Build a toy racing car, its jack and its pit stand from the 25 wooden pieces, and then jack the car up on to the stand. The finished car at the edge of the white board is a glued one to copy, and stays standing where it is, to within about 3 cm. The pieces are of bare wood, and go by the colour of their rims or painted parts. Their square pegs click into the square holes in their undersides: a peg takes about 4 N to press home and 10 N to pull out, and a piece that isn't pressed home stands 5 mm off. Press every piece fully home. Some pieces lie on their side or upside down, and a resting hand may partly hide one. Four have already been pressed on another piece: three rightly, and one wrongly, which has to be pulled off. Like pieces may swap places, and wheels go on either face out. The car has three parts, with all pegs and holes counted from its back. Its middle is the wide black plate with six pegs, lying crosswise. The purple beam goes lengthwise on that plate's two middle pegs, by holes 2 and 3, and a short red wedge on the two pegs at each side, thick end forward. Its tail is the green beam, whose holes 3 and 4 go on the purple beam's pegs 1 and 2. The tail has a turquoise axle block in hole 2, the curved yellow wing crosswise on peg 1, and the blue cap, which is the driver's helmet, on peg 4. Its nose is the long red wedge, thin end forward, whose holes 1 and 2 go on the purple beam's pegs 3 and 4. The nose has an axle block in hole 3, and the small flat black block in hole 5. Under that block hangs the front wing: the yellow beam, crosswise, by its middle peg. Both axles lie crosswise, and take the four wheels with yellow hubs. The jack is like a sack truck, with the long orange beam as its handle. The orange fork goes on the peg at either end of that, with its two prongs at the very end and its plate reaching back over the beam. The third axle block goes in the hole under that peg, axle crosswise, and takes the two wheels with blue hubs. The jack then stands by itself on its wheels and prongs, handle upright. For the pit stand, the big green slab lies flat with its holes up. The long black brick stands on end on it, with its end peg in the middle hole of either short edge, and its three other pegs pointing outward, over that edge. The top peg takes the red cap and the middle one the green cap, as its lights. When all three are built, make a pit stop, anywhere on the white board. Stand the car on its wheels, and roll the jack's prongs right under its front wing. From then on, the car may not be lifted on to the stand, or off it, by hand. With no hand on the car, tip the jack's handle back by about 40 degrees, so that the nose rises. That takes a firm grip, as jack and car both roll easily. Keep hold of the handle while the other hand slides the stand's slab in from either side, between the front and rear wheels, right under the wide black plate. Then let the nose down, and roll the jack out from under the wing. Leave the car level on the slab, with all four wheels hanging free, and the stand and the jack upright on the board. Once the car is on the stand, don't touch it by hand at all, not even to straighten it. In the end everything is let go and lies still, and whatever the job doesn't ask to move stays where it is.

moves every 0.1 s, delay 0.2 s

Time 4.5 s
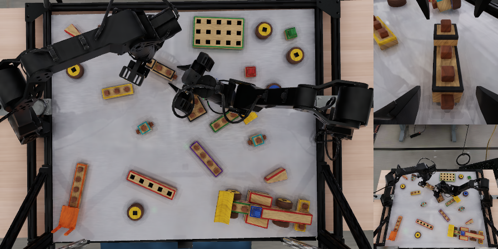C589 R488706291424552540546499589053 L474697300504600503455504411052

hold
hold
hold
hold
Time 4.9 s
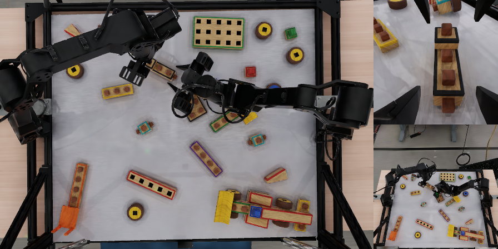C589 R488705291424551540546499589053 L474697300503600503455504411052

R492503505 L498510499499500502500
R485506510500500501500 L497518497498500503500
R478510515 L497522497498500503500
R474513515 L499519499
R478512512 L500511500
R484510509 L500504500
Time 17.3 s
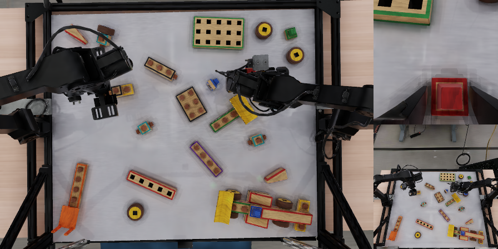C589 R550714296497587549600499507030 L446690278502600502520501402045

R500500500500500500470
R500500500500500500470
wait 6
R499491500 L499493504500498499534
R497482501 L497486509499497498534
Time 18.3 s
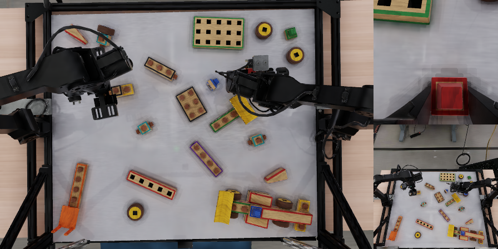C589 R550714296497587549600500507030 L446690278502600502520501402045

R480474503499494500490 L491488525499492493522
R465470505498488499490 L483495538499487489505
R450470507498484500490 L475504547501484485500
R445474508498482500490 L470510549502484485500
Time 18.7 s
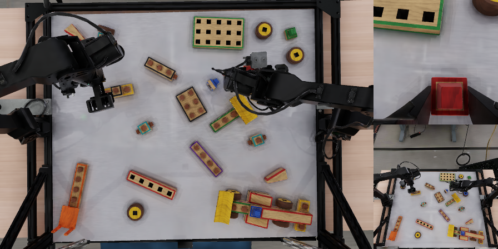C589 R542705297494588547599499514030 L442686288510599502531499405079

R442479507498481500490 L465514546505484485500
R440481507498480500490 L462515544507484486500
R440484506499479500490 L459517539509485488500
R439485506500478500490 L458518537510485489500
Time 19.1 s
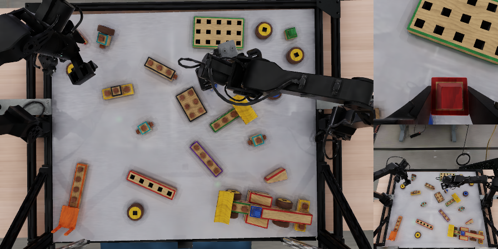C589 R519697299483590540592500539030 L428691306529595513551496414079

R439489505502477501490 L464520529510488492500
R439492505502476501490 L471522523509490494500
R439496504503474502490 L485519514505495496500
R439499503504474503490 L496516508502498498500
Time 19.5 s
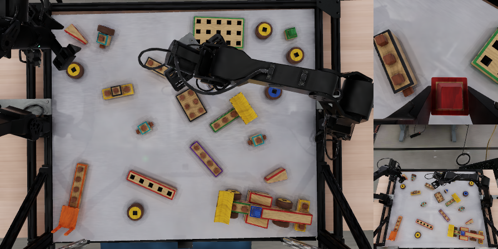C589 R494694300470590533575501566030 L413698318536588532565501424079

R449508501504477502490 L501508504
R457512501504481502490 L500504501
R475515500503489502490
R488514499502494501490
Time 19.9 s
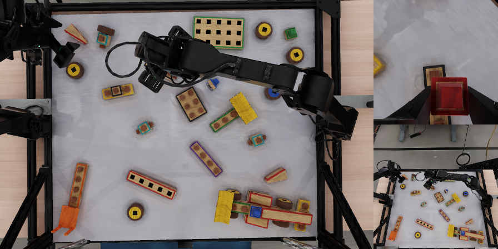C589 R474697300458588524550500587031 L412702320537586534566501425079

R497509500
R499503500
hold
hold
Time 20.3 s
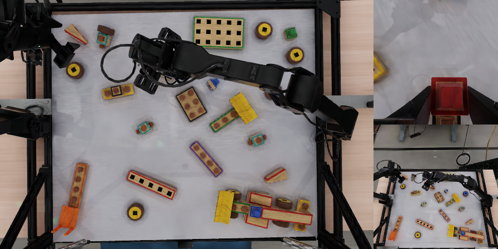C589 R471701300456587523546499589031 L412702320537586534566501425079

hold
R499502501 L504508503
R498504500 L506515506
R499505501 L507518506
R500504500 L507516505
R500503501 L504509503500499500460
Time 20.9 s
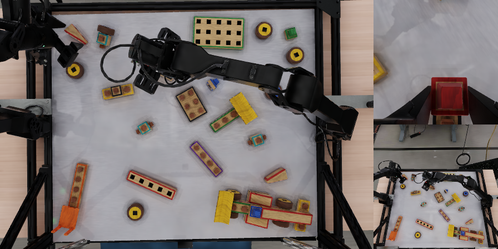C589 R471702300456587523546499589031 L414707322537586534566501425079

R500504500 L501503500500499500460
R500505500 L500500499500500500460
R500505500 L500500499500500500460
R500503500 L500500500500500500460
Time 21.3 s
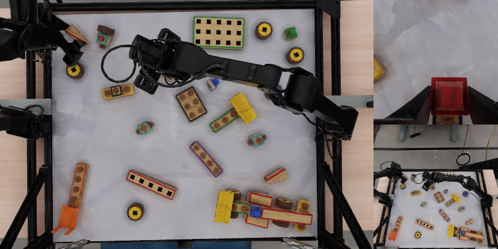C589 R470703300456587523546499589031 L415709323537586534567501425063

R501503500 L500500500499500500460
R501503499
R501503500
hold
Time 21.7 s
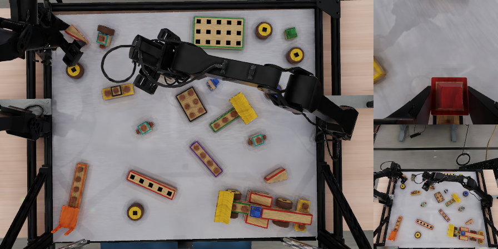C589 R470703300455586524546499589031 L415709323537586534567501425063

hold
R501497500
R501490500
R501492500
R499494499
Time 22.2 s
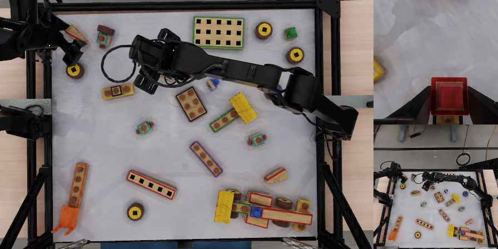C589 R471703300457587523546499589031 L415709323537587534567501425063

R499496501
R499496501
R499497500
R499496500
R499498500
hold
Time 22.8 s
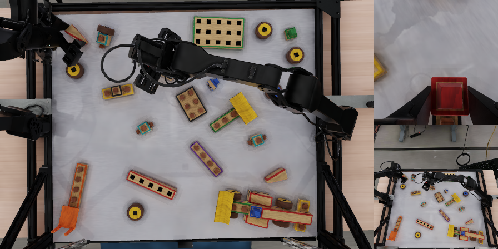C589 R471702300457587523546499589031 L415709323537587534567500425063

hold
hold
hold
R500502499499499500490
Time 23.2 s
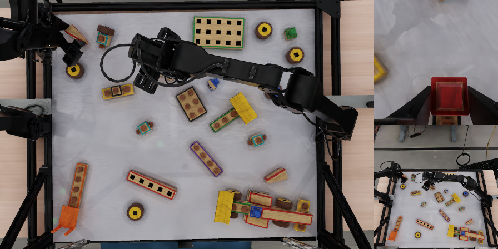C589 R471702300456587523546499589031 L415709323537587534567500425063

R500503499
R500503499
R500502500
R499503500500502500490
R497503500500504500490
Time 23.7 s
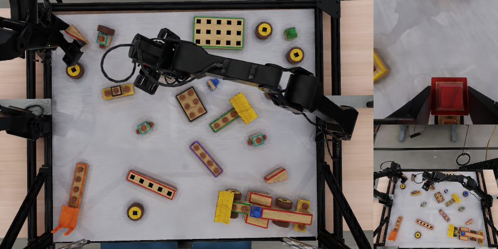C589 R471703299456587522545500589031 L415709323537587534567500425063

R499502503501499500490
R501501503501493500490
R503501502501492499490
R503502499500494499490
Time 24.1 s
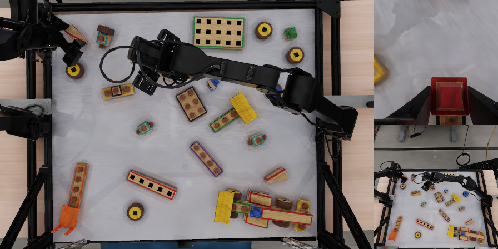C589 R470703300455587522543500590031 L415709323537587534567500425063

R501501497500501500490
R499501497500505500490
R498502499499508500490
R497501502499510500490
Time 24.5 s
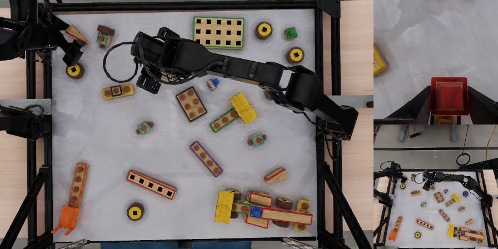C589 R471703299455587521542500591031 L415709323537587534567500425063

R499502504499506500490
R502502504
R503502500501497500490
R502503498501493499490
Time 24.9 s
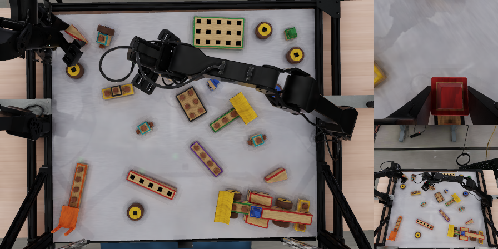C589 R470703300457587524549500587031 L415709323537587534567500425063

R501503498500495499490
R500503500
R500503501
R500503500
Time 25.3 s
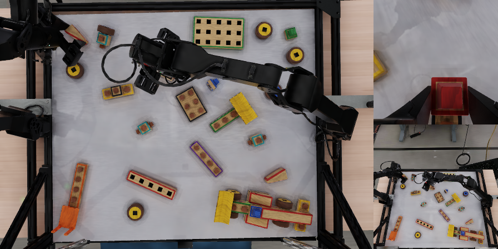C589 R470703300455587522544500590031 L415709323537587534567500425063

R501503500
R501502500
R501503500
R500502500
hold
R501504500
R501507500
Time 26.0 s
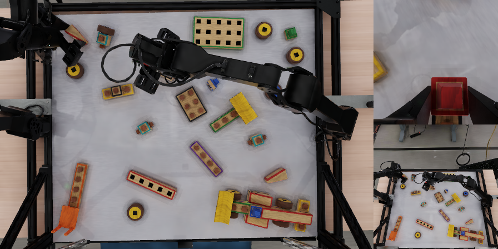C589 R470703300455587522544500590031 L415709323537587534567500425063

R502510500499500498490
R502512499498500496490
R501510499500500500490
R502509499503501505490
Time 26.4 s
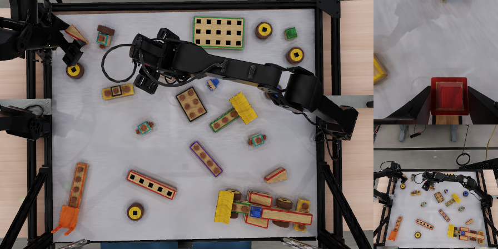C589 R470703300455586522544500590031 L415709323537587534567500425063

R503508499501500502490
R502508499498500497490
R502505500498500495490
R501501499499500497490
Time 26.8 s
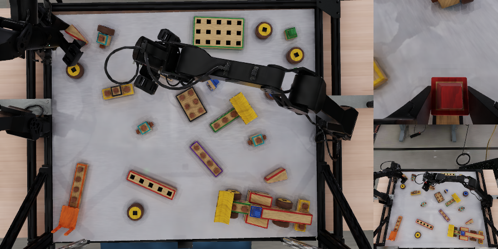C589 R469703300451584524544501590031 L415709323537587534567500425063

R501502500
R501504499
R501505499
R501504499
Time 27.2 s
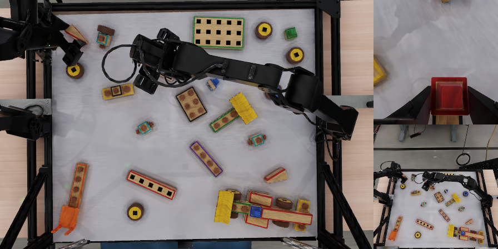C589 R469703300453585523545500590031 L415709323537587534567500425063

R502504500
R501505500
R501504500
R501504499
R501504499
R501504500
R502505500
R502504499
R502505499
R502505499
R502505499
R503510499498500495490
R504515499497500493490
R503512499500500500490
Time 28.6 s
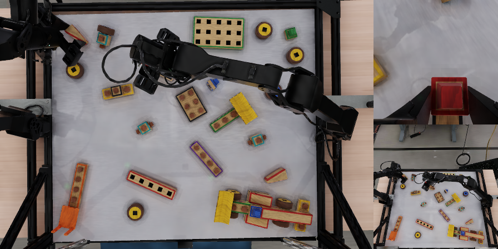C589 R469703300454586523545500590031 L415709323537587534567500425063

R503508499504500508490
R503510499499500499490
R503511499493500486490
R500500500500500500490
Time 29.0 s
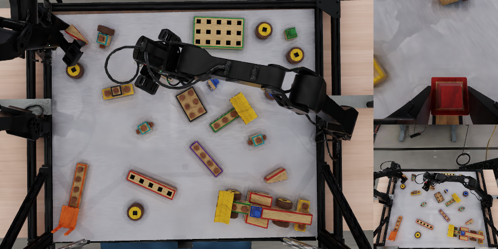C589 R469703300450583525545500589031 L415709323537587534567500425063

R500500500500500500490
R499503498
R501492498
R503496498
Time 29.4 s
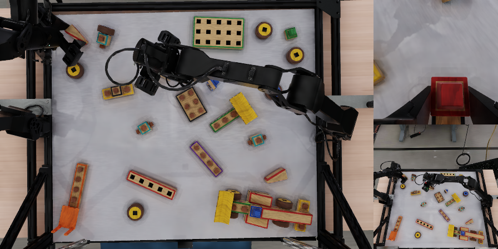C589 R471706299453585524544499590031 L415709323537587534567500425063

hold
hold
hold
hold
